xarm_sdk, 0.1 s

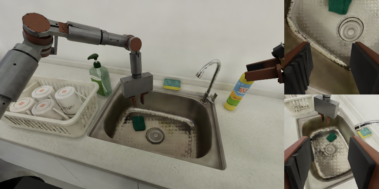R 524 -189 334, 28 77 -57, 94 -34 0, 36. L 607 160 43, -16 -8 -98, 64 -76 -4, 36. Base. Head 15 42. Camera 148 22 536, 71 19 -68, 25 -97 0
right.set_servo_cartesian([524.1, -189.1, 334.0, -179.8, -55.1, 70.2])
right.set_gripper_position(430)
left.set_servo_cartesian([606.8, 160.5, 42.8, -177.5, 9.7, 40.5])
left.set_gripper_position(420)
base.move(0.0, 0.0, 0.0)
head.move(14.9, 42.0)

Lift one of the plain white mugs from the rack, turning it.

right.set_servo_cartesian([524.1, -189.1, 334.0, -179.9, -55.2, 70.3])
right.set_gripper_position(420)
left.set_servo_cartesian([587.0, 177.3, 145.2, -177.8, 8.2, 44.1])
left.set_gripper_position(402)
